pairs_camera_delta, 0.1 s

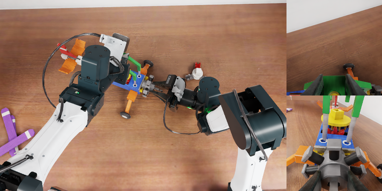R 40 -24 886, -91 -30 29, 37 -90 24, 30. L -63 -118 789, 32 -56 76, 93 35 -14, 26. Camera 904, -1 -36 -93

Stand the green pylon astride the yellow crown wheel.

R: position x=+0 y=+0 z=+0 rotation rx=+0.0 ry=-0.1 rz=-0.1 grip=-30 | L: position x=+0 y=+1 z=+2 rotation rx=-0.2 ry=+0.1 rz=+0.0 grip=-25
